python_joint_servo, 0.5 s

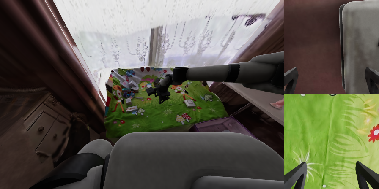R joints -71 44 -80 -113 6 35 -59, 432 -56 104, -4 15 -99, 94 34 1, 64. L joints 59 52 3 -111 31 27 6, 90 291 -298, 21 -1 -98, -6 -100 0, 89. Torso joints 560. Base. Camera 63 59 535, 69 0 -72, 0 -100 0
right.servo_j([-1.248, 0.776, -1.391, -1.967, 0.109, 0.614, -1.038])
right.gripper.move(0.064)
left.servo_j([1.035, 0.902, 0.052, -1.940, 0.541, 0.466, 0.112])
left.gripper.move(0.089)
torso.move(0.560)
base.move(0.000, 0.000, 0.000)

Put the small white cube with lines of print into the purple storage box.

right.servo_j([-1.176, 0.308, -1.290, -1.697, 0.031, 0.789, -1.136])
right.gripper.move(0.066)
